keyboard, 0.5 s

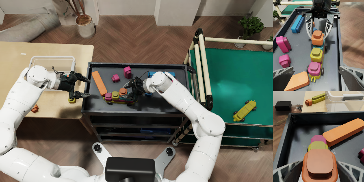R -45 1001 499, -80 60 6, 8 0 100, 42. L -227 901 472, 78 62 12, 11 4 -99, 67. Camera 1199, 2 89 45, 100 -3 0

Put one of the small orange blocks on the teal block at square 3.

R> a1 f11 x42
